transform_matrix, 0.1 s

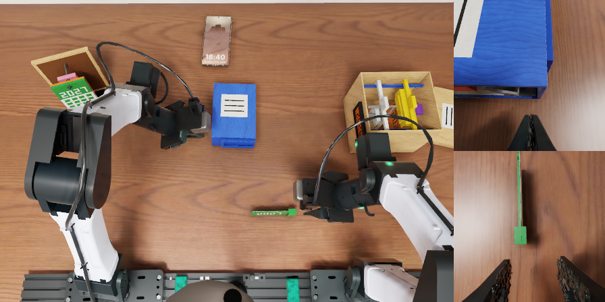R 173 -157 59, 1 55 -84, 100 3 3, 38. L 344 88 47, -1 -70 -71, -100 2 0, 0. Camera 3 20 883, 34 0 -94, 0 -100 0
right matrix: -0.040 0.999 0.013 0.173 0.835 0.026 0.549 -0.157 0.548 0.033 -0.836 0.059; gripper: 0.038
left matrix: -0.011 -1.000 -0.015 0.344 -0.714 0.018 -0.700 0.088 0.700 0.003 -0.714 0.047; gripper: 0.000

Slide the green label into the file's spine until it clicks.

right matrix: -0.013 1.000 -0.027 0.162 0.820 0.026 0.572 -0.153 0.573 -0.014 -0.820 0.054
left matrix: -0.009 -1.000 -0.017 0.340 -0.707 0.018 -0.707 0.087 0.707 0.006 -0.707 0.052
